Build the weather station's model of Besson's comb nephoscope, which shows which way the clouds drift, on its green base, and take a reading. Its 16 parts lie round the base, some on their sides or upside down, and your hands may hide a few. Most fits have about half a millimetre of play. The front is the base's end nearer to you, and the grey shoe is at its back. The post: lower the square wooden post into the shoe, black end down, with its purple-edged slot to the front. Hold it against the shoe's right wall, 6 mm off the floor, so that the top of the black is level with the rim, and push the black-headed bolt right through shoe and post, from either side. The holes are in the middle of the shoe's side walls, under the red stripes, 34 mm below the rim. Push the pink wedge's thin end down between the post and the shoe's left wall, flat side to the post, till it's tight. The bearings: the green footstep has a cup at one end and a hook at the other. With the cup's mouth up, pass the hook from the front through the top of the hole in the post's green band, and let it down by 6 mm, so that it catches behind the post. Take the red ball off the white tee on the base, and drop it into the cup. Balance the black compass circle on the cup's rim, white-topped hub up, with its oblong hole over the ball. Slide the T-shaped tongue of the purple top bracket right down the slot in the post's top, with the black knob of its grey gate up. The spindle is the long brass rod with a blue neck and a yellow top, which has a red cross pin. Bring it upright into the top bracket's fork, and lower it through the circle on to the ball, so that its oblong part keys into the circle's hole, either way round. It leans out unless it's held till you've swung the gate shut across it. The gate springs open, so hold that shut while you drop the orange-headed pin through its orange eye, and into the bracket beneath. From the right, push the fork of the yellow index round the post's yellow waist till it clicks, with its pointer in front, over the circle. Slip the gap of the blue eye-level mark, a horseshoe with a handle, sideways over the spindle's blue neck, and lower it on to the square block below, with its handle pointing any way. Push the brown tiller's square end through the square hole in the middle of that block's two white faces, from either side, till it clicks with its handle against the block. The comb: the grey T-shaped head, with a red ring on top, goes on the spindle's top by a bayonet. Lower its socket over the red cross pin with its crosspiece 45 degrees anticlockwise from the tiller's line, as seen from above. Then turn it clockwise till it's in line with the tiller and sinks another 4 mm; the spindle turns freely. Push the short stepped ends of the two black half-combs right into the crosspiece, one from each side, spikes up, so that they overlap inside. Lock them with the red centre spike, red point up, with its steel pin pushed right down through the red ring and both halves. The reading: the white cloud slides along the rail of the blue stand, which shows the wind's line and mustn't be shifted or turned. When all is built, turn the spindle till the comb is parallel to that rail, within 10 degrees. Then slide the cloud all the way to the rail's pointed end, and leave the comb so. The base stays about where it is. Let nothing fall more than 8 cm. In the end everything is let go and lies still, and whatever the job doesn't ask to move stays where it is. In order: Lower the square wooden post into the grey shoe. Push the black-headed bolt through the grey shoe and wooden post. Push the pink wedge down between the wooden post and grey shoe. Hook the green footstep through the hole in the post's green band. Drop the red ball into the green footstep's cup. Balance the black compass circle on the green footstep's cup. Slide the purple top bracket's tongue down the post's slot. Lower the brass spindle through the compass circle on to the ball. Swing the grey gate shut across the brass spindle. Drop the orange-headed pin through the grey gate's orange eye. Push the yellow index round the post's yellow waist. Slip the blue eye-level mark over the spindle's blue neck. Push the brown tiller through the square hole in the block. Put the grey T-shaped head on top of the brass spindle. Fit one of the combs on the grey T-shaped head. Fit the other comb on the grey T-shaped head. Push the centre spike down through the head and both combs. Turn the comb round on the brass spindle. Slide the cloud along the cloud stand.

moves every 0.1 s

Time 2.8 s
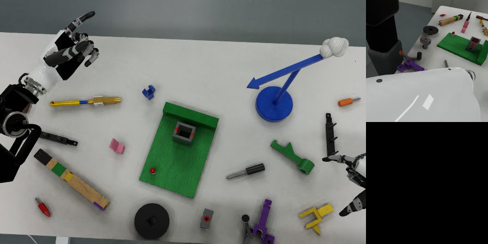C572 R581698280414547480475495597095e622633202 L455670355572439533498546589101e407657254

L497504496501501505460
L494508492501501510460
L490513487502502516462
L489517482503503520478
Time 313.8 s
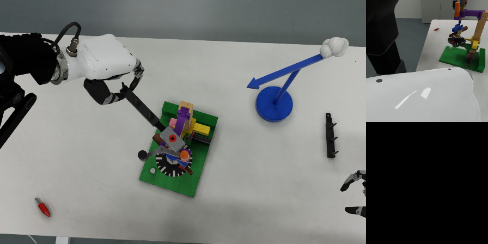C572 R579680270409540487489506599030e616617188 L475663317529592473571499571015e404621254

L507500495500501501491
L508500493
L509499493
L506500494
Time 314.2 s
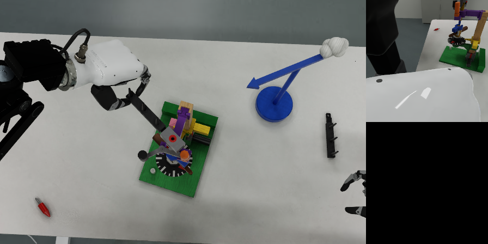C572 R579680270409540487489506599030e616617188 L478663315528592473571499570015e404621254

L504500496
L503500497
L503500497
L502500498
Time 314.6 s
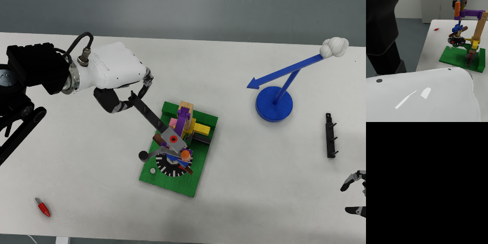C572 R579680270409540487489506599030e616617188 L479663314528592473571499570015e404621254

L502500499e501495499
Le501495499
hold
hold
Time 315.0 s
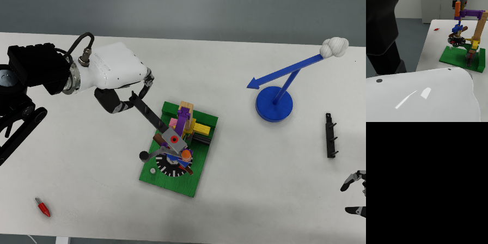C572 R579680270409540487489506599030e616617188 L479663314528592473571499570015e404619253

hold
L500500499500500500521
L500500499500500500521
L500500499500500500512
hold
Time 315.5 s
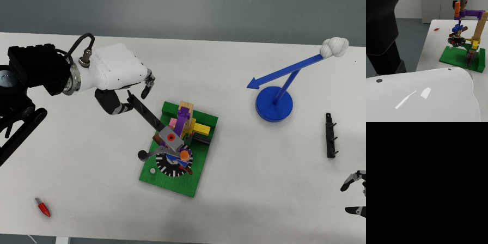C572 R579680270409540487489506599030e616617188 L479663313528592473571499570023e404619253

hold
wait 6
R500502498496503502500
R500504496493506504500
R499506494491510507500
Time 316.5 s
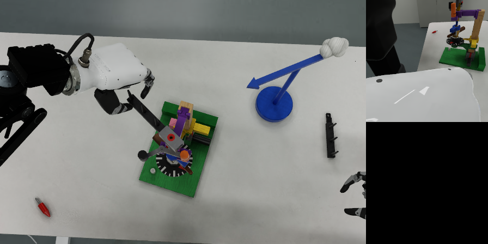C572 R579681270407535491495512599030e616616188 L479663313528592473571499570023e404619253

R498506494489513509500
R498505496488514511500
R497504498489515512500
R497504502490516512500
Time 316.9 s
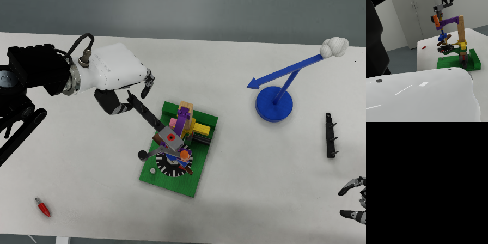C572 R579683269402520506511526596030e615614187 L479663313528592473571499570023e404619253

R497503505491516513500
R497503508491516513500
R496504510491516513500
R495505510491515514500
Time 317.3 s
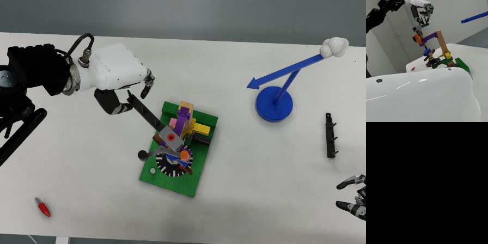C572 R578684273405500532529544585030e615615187 L479663313528592473571499570023e404619253

R495506511491515515500
R496507511491515514500
R495508510491514514500
R495508508493511512500
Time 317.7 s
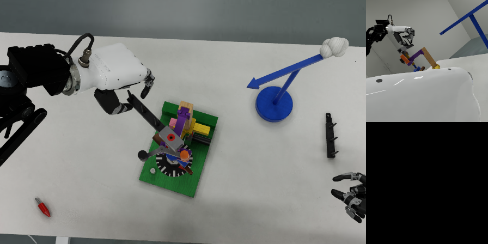C572 R578687277416487553536560572030e617618190 L479663313528592473571499570023e404619253

R495508505494508509500 Le501495499
R496507505494507508500 Le501494499
R496507505495506507500
R496507505495506507500
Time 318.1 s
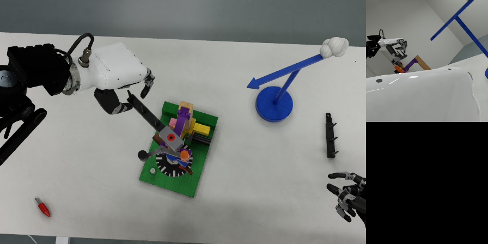C572 R577690279425482563536569562030e618620192 L479663313528592473571499570023e404618253

R496507504494507508500
R496507503494507508500
R496507503495506508500
R495511504492509511500
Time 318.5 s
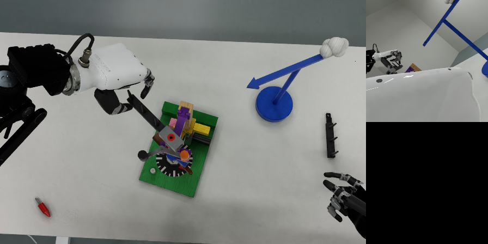C572 R576693281433479571534577554030e619623193 L479663313528592473571499570023e404618253

R495516505489512514500
R492517504489512516500
R493517503489512516500
R493517502488512516500
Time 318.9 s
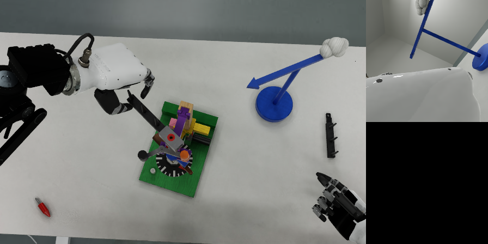C572 R575700283456479588522592533030e621629197 L479663313528592473571499570023e404618253

R494516501488512516500
R494515500489511516500
R495515500489512515500
R496515500489512515500
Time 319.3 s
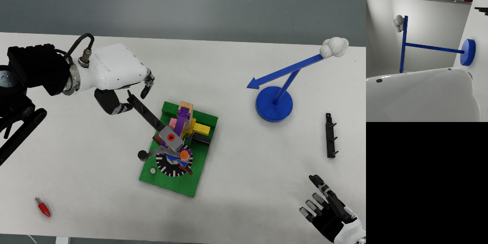C572 R573707282478487597503599514030e622633200 L479663313528592473571499570023e404618253

R496515499490512516500
R499514499490513516500
R501514499490513516500
R502513499490513516500
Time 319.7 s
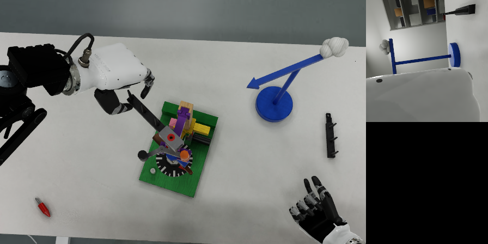C572 R573713282500499600480598501030e622637201 L479663313528592473571499570023e404618253

R502513499490513516500
R504512498491513516500
R505512498491513515500
R507511498491514515500 L497498504
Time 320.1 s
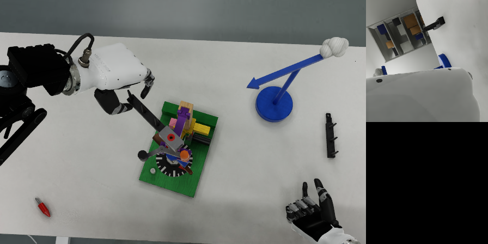C572 R575717281518515597457590494030e622639201 L479663314528592473571499570023e405618253

R508510499492514516500 L493497507
R509510498492514516500 L489496511
R510510498493514516500 L488495512
R511510499493514516500 L486491511
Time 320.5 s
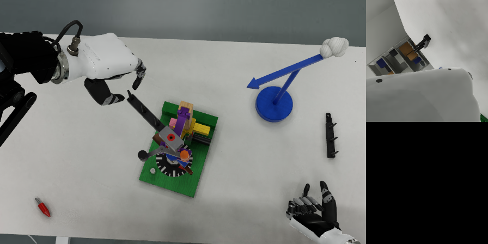C572 R577720280531529590437578496030e622641201 L476661317528592473571499570023e405617253

R513510499493514516500 L484488510501499501500
R512508500494514516500 L475480505503498502500
R513508500494514516500 L467474499504497504500
R512507501495514517500 L459481486503497505500
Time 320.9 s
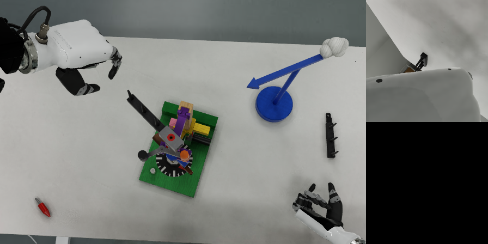C572 R583724280540548578418557507030e622642200 L464653318525594477570499572024e402614248

R513507502495514517500 L455492474501498505500
R512507504495513518500 L461512466499500505500e473498464
R511505506496513518500 L470527463497501504500e476502466
R510504510497513518500 L480539462495503504500
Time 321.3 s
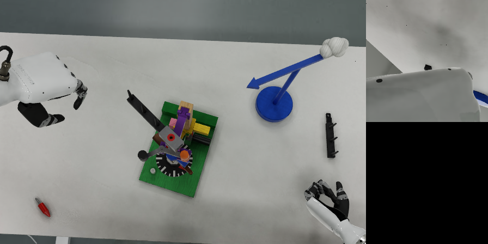C572 R588725283540563566408533523030e622644199 L449659304518595474571505570024e391614236

R509503512497512519500 L485543464495504504500
R507502516498510519500 L489545466495503504500
R505500519498510518500 L490543468495503504500
R504514505494509517500e484559464 L492535473496503503500
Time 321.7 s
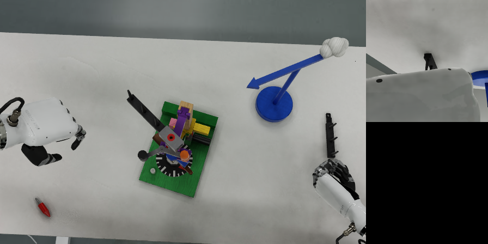C572 R591720293531571563407511534030e620655195 L445676291511594468574514566024e386617228

R503516502494508516500e477560469 L494527478497502502500
R500517496495505510500 L497515489
R495513494498502505500 L498505497
R499503498
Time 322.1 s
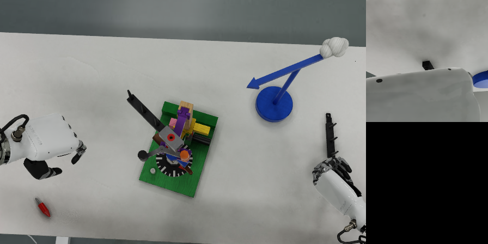C572 R591724293526576559408501539030e615668188 L444682286510593466575516564024e385618226

hold
hold
hold
R502504507
R505507513
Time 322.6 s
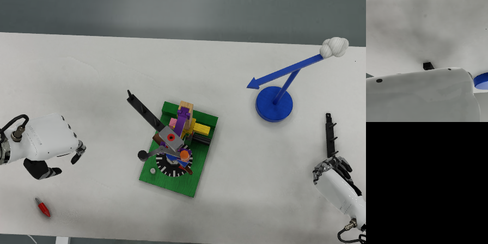C572 R592725294526577558408501540030e614669189 L444682286510593466575516564024e385618226

R505509518
R505510520
R503511516
R502510511
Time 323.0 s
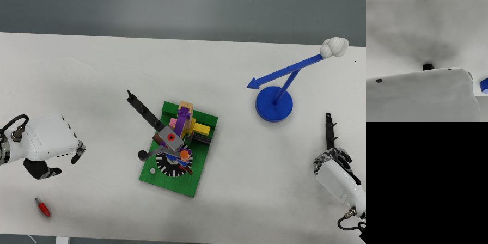C572 R595730300527577558408501540030e612674195 L444682286509593466575516564024e385618226

R500510507e492513506
R500509505e492512504
R498510503
R499507503
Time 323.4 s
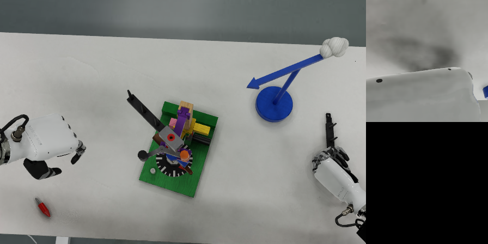C572 R595734302526577559408501540030e610678197 L444682286509593466575516564024e385618226

R499503502
hold
hold
hold
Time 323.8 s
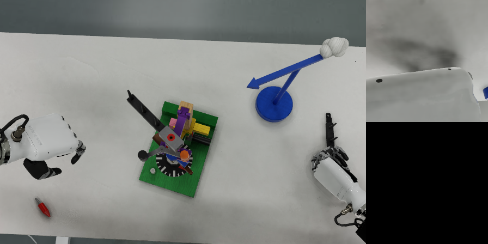C572 R595735302526577559408501540030e610678197 L444682286509593466575516564024e385618226

R499500500499500500466
R500500500499500500466
R500500501500500499489
R501500500500500499489
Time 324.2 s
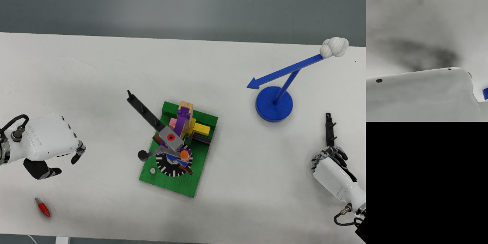C572 R595735302527577558408502540017e610678198 L444682286509593466575516564024e385618226

R500500500500500500489
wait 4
L511497494499501496500
L522493488499501491500
L535488480499502486500
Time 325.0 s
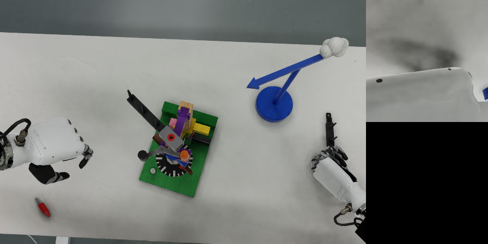C572 R595735302527577558408502540017e610678198 L450680283518592464577510563024e385618225

L542485475499502483500
L545483472497501482500
L546483470495501481500
L546483470493500480500
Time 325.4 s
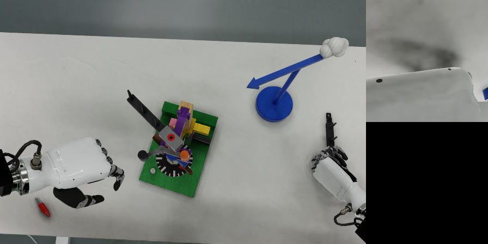C572 R595735302527577558408502540017e610678198 L467673272539583460578494562024e383619222

L545483471491498480500
L540484476489497482500
L537486479488496483500
L533488485486495484500
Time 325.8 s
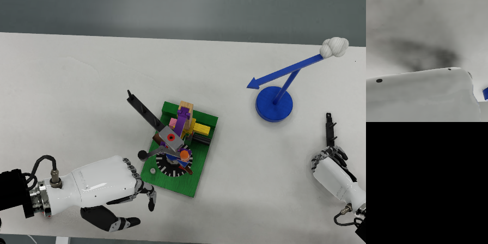C572 R595735302527577558408502540017e610678198 L487665261564559451569483570024e384620224

L530490487485495484500
L526491492484494485500
L524492493483494487500
L522494497483494488500
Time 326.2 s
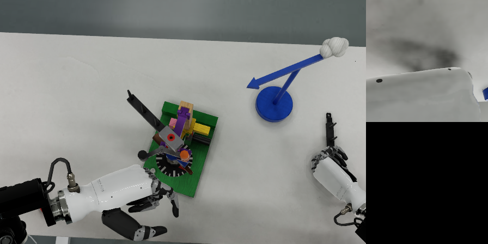C572 R595735302527577558408502540017e610678198 L498661259579531448558487580024e386622231

L521496499482494488500
L519498502481494489500
L519500502481494490500
R500495500 L518503505481494491500
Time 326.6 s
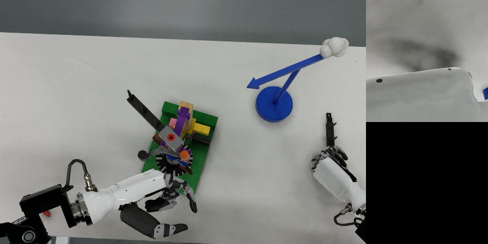C572 R595735302526577558408502540017e610678197 L506660260587504452548503588024e390627239

R500489499 L518505505480494492500
R501485499 L518508508480493493500
R501485498 L519511507479494494500
R498482496501498499490 L519515508479495494500
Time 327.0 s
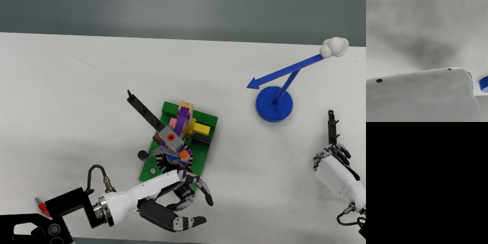C572 R594728302526577559408501539017e612675196 L513664263591483463540526588024e395635248

R496480495502497498490 L520517509479495495500e516530517
R487478491503492495490 L521520509479494497500
R479476488505488493490 L522522509478494497500
R471472485507485492490 L523525508478495497500
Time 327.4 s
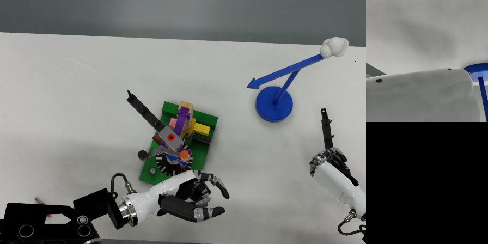C572 R586718299523571567404507526017e615670193 L522673266593470479534552579024e403647254

R465469482507483491490 L524527509479495498500
R461469480506481492490 L525528510479495499500
R460471479506481492490 L526528510478494498500
R459472477507481493490e511468503 L526526511478494497500
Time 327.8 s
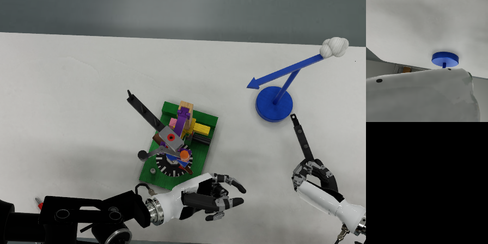C572 R569706290511562578401516501017e618661191 L532684271594465498529574561024e413659257

R458472475506481493490e511464507 L526524512478494497500
R465469477507482491490 L524520514480494496500
R466471475507482492490 L522517514482494495500e524515503
R474476477505486494490e505467505 L517512512486495496500e519508503
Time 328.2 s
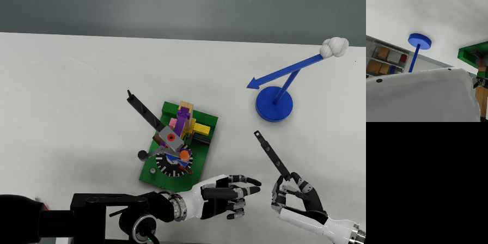C572 R554695280496554584406527478017e621650192 L541692276591462517528587540024e423667257

R482481481504490494490e504464505 L513508509490496497500
R494487492504494495490 L507503505494498498500
R499496498501498498490 L503501500
hold
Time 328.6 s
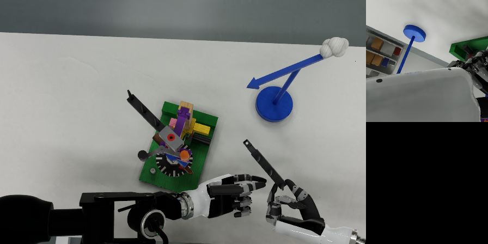C572 R551691277492552585410532472017e622642193 L544693278590462522529589535024e426668257

hold
hold
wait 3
L505500503501501500500
L510499506501502501500
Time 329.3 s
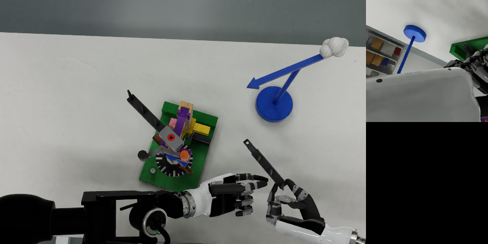C572 R551691277492552585410532472017e622642193 L545693279590462522529589534024e427668258

L511498505
L510497504
L508497502
L507496502e508492507
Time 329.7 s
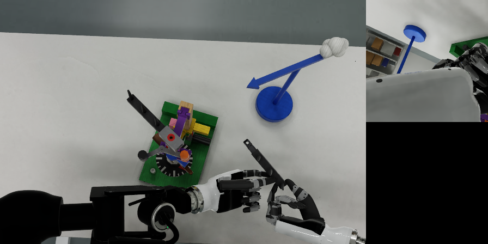C572 R551691277492552585410532472017e622642193 L549692280590463521529589534024e431667259

L505498501e505492506
hold
hold
hold
hold
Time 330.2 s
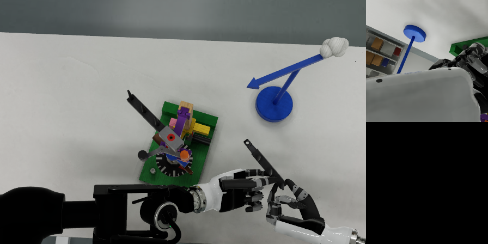C572 R551691277492552585410532472017e622642193 L550692280590463521529589535024e432665260

L500500500500500500472
L500500500500500500472
L499501500500500500494
L499501500500500500494
L499501500500500500494
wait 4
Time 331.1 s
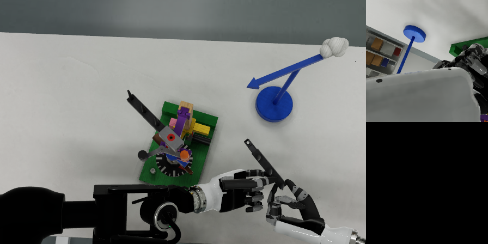C572 R551691277492552585410532472017e622642193 L550692280590462520530589535012e432665260

R500500500501500500522
R500500500501500500522
R500500500500500500511
R500501499499500500505 L501498500
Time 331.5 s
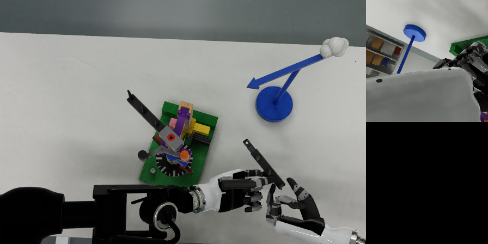C572 R551691277492552585409532472025e622642193 L550692280590463521529589535012e432666260

L501498500
L501498500
L501498500
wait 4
R501498496 L495488501498500500495
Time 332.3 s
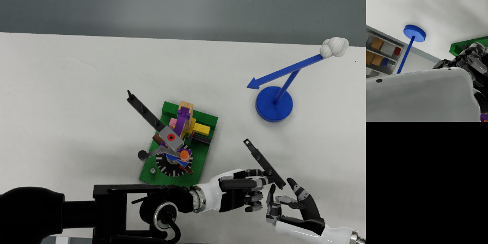C572 R551691277492552585410532472026e622642193 L550692280590462520529589535012e432665260

R501495491 L489476503495499501495
R503494487 L479462501492498503495
R504494485 L473454496490498504495
R506497490497499498500 L474462492491498503495e477463505
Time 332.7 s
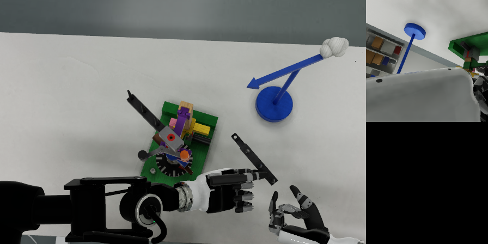C572 R551687273491551586409531472026e621632192 L542678280591470527524594523012e424658262

R507498495496497498500 L477475490493498503495e481459505
R523496499499500493500 L478481491494499505495
R540497499502505486500 L478481490493499505495
R551499494502508483500 L474482486491497505495
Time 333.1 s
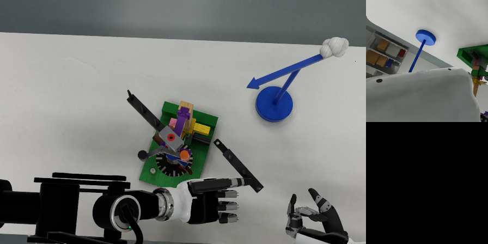C572 R559686271497553585411538474026e616614195 L533669275592479532519598510012e417641263

R552491493504509484500e467448494 L469485482490496506495
R535486497505507489500e480475484 L474491487492497504495
R515480505507504496500 L480496494495497503495
R511487502505504498500 L484500499497498502495e489479489
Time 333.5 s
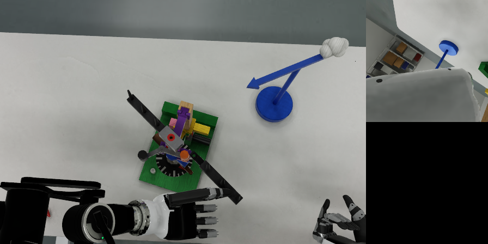C572 R575683268515549586415551486026e606599192 L522665269592490539512599497012e409628259

R512491500504504498500 L487500504e491480490
R507494500503502499500e499501489 L492501504
R502497501e503504490 L497500502
R497495504
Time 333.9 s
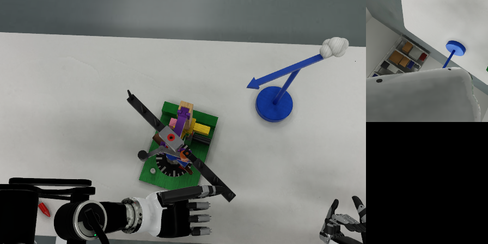C572 R578681268519546587416553490026e605598190 L520665270591490539512599498012e407623256

R499499501
hold
hold
L498500501500499501495
L496500502501499502495
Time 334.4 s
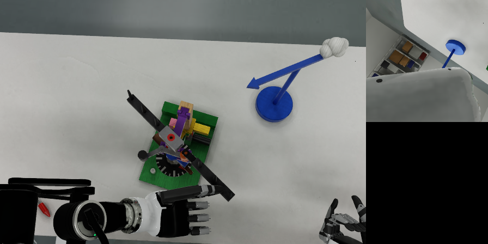C572 R577681268518546587416553490026e605598190 L519665271591491540510599498011e407623256

L497499503
L497499503e502482496
L496500504e502479494
L494500506
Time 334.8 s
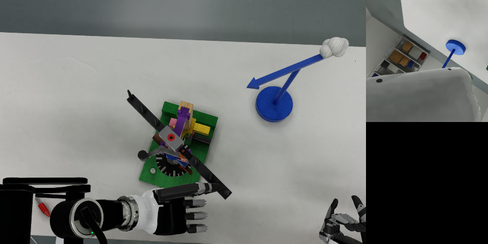C572 R577681268518546587416553490026e605598190 L518665272591492540510599498011e407618255

L495500506
L495500506
L497500504e501489496
L499500502e503489497
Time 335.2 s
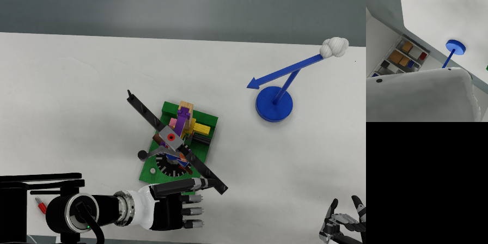C572 R577681268518546587416553490026e605598190 L517664273591491540510599498011e406616253

hold
hold
hold
L497500503
L493500506
